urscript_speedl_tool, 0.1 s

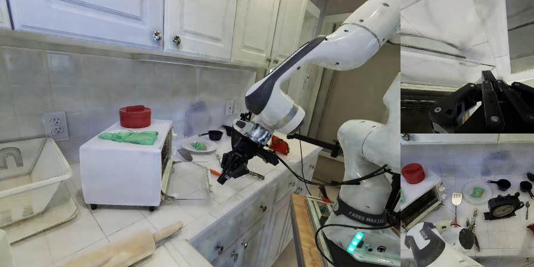R 98 341 571, -55 79 -27, 39 -4 -92, 3. Camera 424, 2 30 95, 100 -7 0

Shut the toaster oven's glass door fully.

speedl(in_tool([0.048, 0.015, 0.090, 0.01, -0.05, 0.00]), a=5)
rq_move(255)
